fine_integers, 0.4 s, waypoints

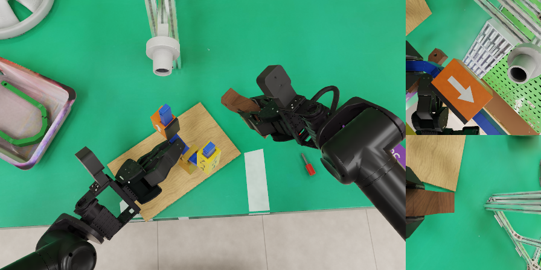R 567 -116 106, 49 50 -71, 71 -70 -1, 34. L 484 51 126, 70 -71 -1, -50 -51 70, 12. Camera 207 4 978, 33 -1 -94, -4 -100 0
56747,-11607,10601,-24531,-10250,-10019,3390,48383,5111,12622,17253,-142,12061,1213

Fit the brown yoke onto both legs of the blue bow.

51826,-6364,25718,-24503,-10298,-10193,2022,48396,5136,12601,17248,-145,12066,0
